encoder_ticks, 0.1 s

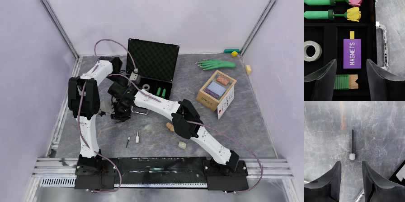R joints 60 145 133 -54 -23 -42, 246 204 54, -14 52 -84, 96 29 2, 33. L joints -9 126 102 -72 53 97, 382 124 83, -20 -78 -59, -97 24 1, 47. Camera -112 15 859, 49 3 -87, 1 -100 -3
2727,3698,3562,1437,1787,1566,33,1942,3483,3205,1229,2655,3155,47

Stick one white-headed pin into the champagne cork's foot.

2726,3727,3568,1445,1794,1574,33,1942,3483,3205,1229,2655,3155,46
